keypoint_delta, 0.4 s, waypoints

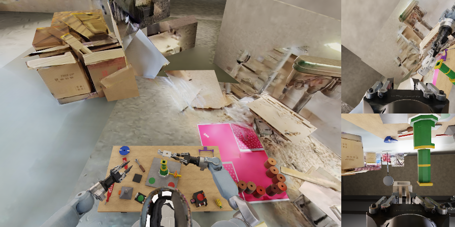R 42 1106 601, -97 1 23, -23 -4 -97, 21. L -226 981 473, 66 8 75, 40 80 -44, 35. Camera 1676, 2 74 68, 100 -2 0

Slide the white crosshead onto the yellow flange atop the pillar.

R493506495496499483504501517 L500500500501503498498496502
